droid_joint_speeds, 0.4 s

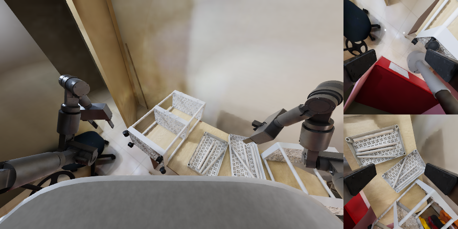R joints 148 -54 -101 -115 64 140 0, 401 -423 319, 28 3 -96, 63 -76 16, 94. L joints -126 -85 108 -112 -23 140 -31, 489 419 280, 5 -1 -100, 1 -100 1, 94. Torso joints 400. Base. Head 0 48. Camera 60 -1 846, 68 1 -73, 1 -100 0

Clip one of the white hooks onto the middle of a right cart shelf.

[0.00, 0.00, 0.00, 0.00, 0.00, 0.00, 0.00, 0.00, 0.00, 0.00, 0.00, 0.00, 0.00, 0.00, 0.00, 0.00, 0.000, 0.016, 0.038, 0.098, 0.00, 0.00]
